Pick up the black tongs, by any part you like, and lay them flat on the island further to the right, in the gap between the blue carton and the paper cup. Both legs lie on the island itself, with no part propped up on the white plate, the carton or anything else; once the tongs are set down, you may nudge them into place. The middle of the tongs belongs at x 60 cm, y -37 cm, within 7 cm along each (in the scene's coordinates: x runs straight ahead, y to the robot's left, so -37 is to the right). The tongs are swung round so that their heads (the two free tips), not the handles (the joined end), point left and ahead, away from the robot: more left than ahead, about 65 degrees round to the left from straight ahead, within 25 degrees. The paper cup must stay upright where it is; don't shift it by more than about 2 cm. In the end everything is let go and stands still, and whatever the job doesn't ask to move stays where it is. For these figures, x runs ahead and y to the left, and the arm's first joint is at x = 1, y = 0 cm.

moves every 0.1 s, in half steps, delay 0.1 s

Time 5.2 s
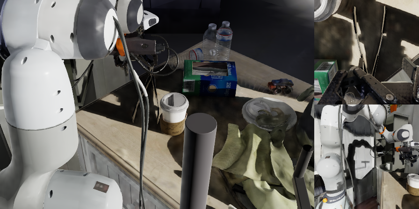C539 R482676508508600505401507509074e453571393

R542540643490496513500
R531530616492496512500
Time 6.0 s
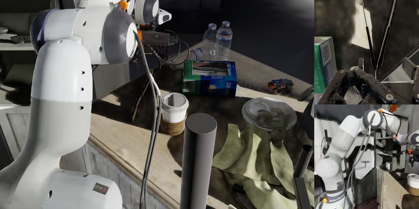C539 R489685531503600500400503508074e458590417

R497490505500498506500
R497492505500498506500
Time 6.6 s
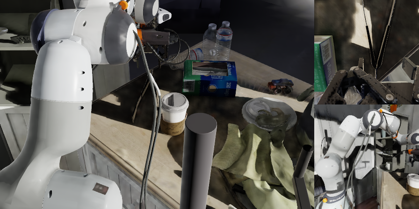C539 R489684531503600500400503508074e459590417

R498494504
R500496503
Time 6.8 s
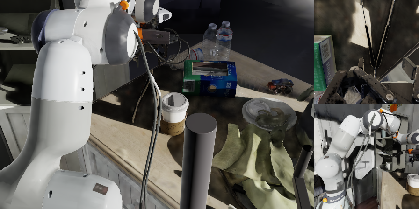C539 R489683531501600500400501507074e459590417

hold
hold
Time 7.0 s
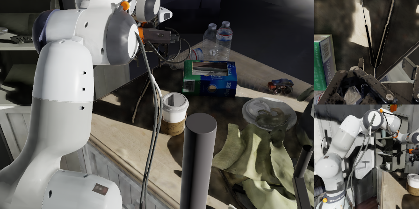C539 R489683531501600500400501507074e459590417

hold
hold
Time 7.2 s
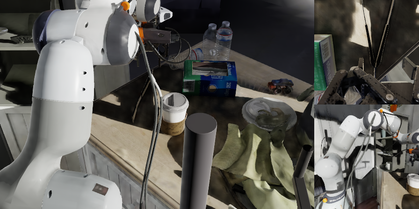C539 R489683532501600500400501507074e459590418

hold
hold
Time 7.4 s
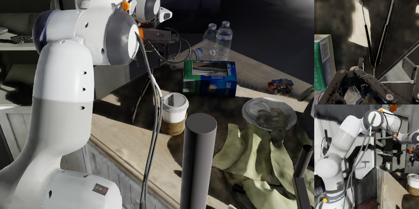C539 R489683532500600500400500507074e459590418

hold
R501526502
R503554500500502500500
R504582502
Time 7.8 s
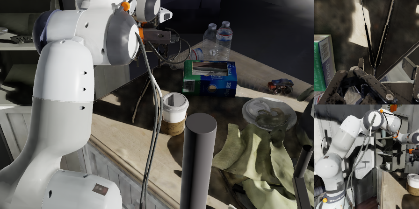C539 R489685531500600499400500507074e460591418

R507598505
R507592505
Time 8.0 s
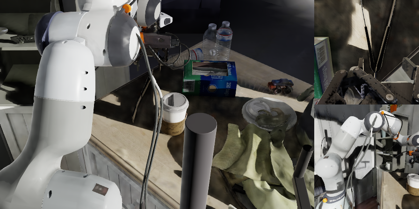C539 R489692531500600498400500507074e460594420

R503584503
R501572502
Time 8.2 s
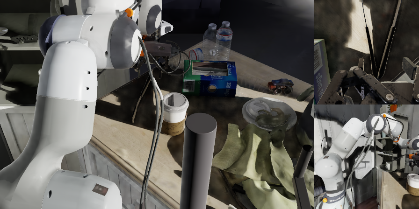C539 R490699532500600498400500508074e461596422

R498556501
R499544498
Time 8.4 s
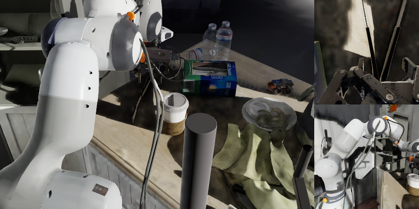C539 R490703532500600498400500508074e461598423

R499528498
R499518498
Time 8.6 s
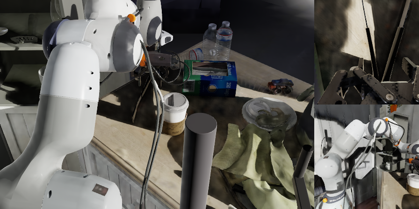C539 R490706532500600498400500508074e461599424

R499508498504502499460
R499504498504502499460
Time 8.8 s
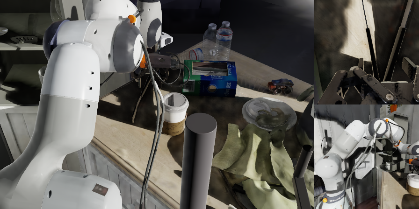C539 R490708532500600498400500508070e461600424

R499502498504502499460
R499502498504502499460
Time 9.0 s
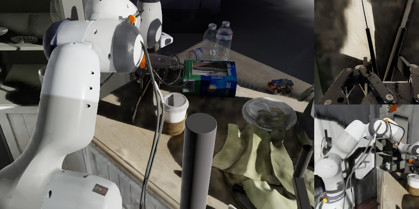C539 R490708532500600498400500508049e461600424

R499502498504502499460
R499504496504502499461
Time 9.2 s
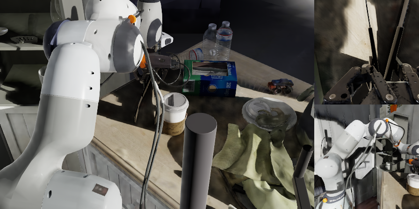C539 R490707532500600498400500508034e461599424

R496506493503502500471
R495506491500500500480
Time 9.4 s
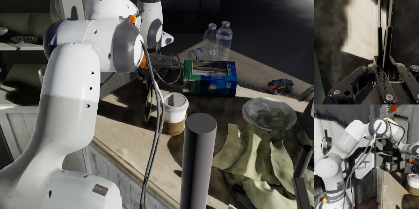C539 R490707533500600500400500508021e461599424

R495506491500500500480
R495506491500500500480
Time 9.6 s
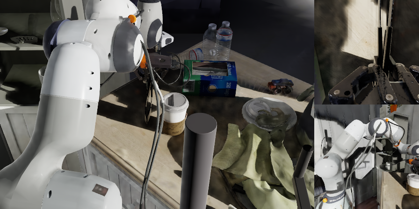C539 R490707533500600500400500508021e461599424

R495506491
R495506491
R495506491
R495506491
R495484491
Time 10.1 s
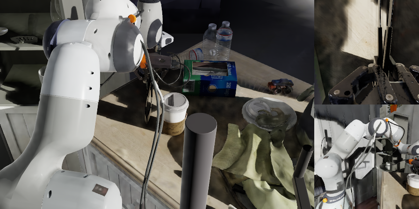C539 R490707533500600500400500508021e461599424

R495464491
R495426491
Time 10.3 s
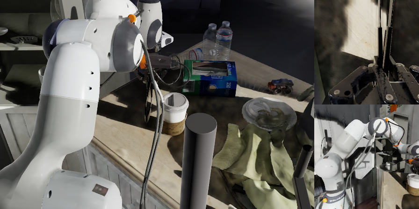C539 R490707533500600500400500508020e461598424

R499388493
R499372490
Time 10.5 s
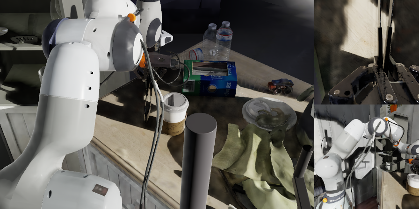C539 R490704533500600501400500508020e461597423

R501370489
R502406490
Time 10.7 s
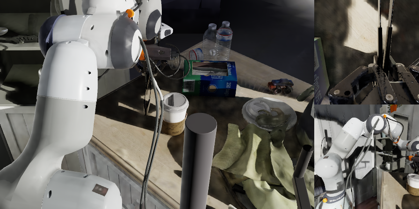C539 R489696533500600502400500508020e460594421

R503442495
R505472496
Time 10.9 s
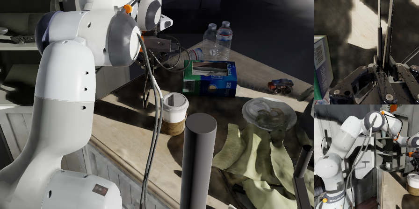C539 R489689532500600502400499508020e460592418

R506486498
R506488498
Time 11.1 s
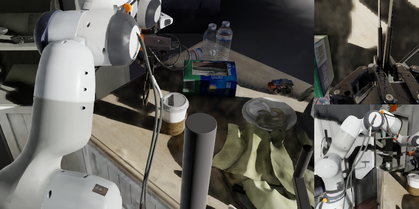C539 R489688532500600502400499508020e460591418

R507488499
R506486500
R506486500
R506486500
R506486500
R506486500
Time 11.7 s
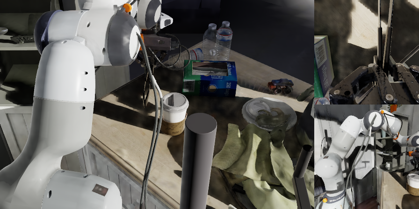C539 R489688531499600501400499508020e460591418

R507486502
R507488505
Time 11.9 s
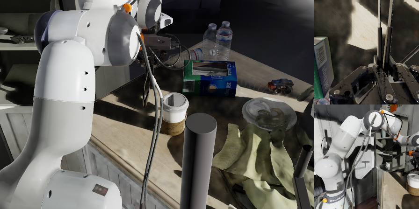C539 R489687531499600500400499508020e460591418

R507494505
R504498505
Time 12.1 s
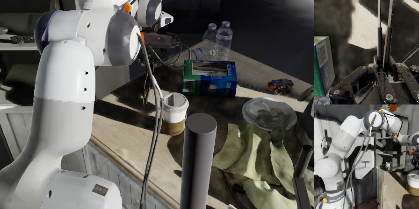C539 R489687531499600500400499508020e460591418

R503500503
R504502505
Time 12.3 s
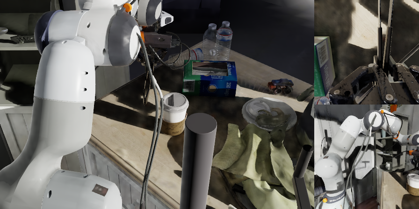C539 R489686531499600500400499508020e460591418

R503502503
R503502503
R504502505
R504500505
R504500505
R503500503
R503500503
R503502503
R510498497499512498490
R518496487499524498490
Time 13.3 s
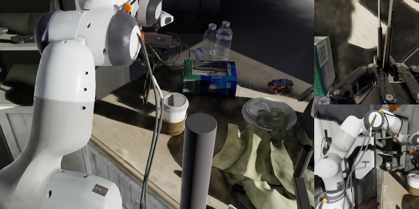C539 R489687531499600500400499509020e460591418

R527490476499538498490
R534486468499546498490
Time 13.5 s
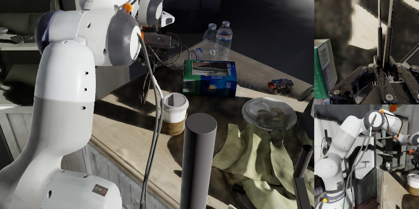C539 R490687531499600500401499515020e460591418

R534482460499552498490
R532478454500554500490
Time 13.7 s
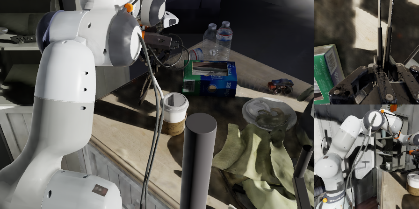C539 R494686530500600500404500529020e461591418

R528478447500556500490
R525478444501556502490
